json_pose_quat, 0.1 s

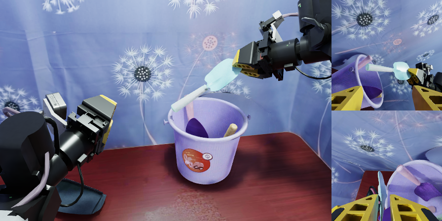R 396 -182 324, 64 65 -41, 23 -67 -70, 11. L 294 127 280, 80 -59 8, -29 -26 92, 49. Camera -163 88 563, 84 -14 -53, -17 -99 0
{"right": {"position": [0.396, -0.182, 0.324], "rotation": [0.403, -0.840, 0.035, -0.361], "gripper": 0.011}, "left": {"position": [0.294, 0.127, 0.280], "rotation": [0.580, 0.653, 0.183, 0.452], "gripper": 0.049}}

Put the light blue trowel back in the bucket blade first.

{"right": {"position": [0.370, -0.161, 0.319], "rotation": [0.515, -0.782, 0.080, -0.341], "gripper": 0.000}, "left": {"position": [0.292, 0.119, 0.261], "rotation": [0.649, 0.643, 0.165, 0.373], "gripper": 0.054}}
